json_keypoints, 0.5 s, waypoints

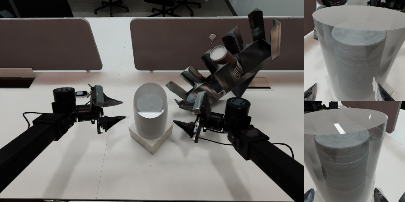R 310 -92 228, 36 91 -21, 93 -37 0, 65. L 327 121 228, 26 -94 -21, -96 -26 1, 65. Camera -16 -3 733, 61 2 -80, 1 -100 -1
{"right": {"points": [266.2, -200.8, 253.1, 270.2, -76.1, 228.2, 348.8, -107.4, 227.8]}, "left": {"points": [296.0, 234.4, 252.7, 286.0, 109.9, 227.8, 367.9, 132.5, 227.3]}}

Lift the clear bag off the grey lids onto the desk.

{"right": {"points": [268.9, -197.9, 254.4, 269.9, -73.4, 229.2, 348.4, -102.1, 228.8]}, "left": {"points": [298.6, 230.6, 257.1, 282.6, 107.2, 231.1, 364.6, 125.0, 231.4]}}
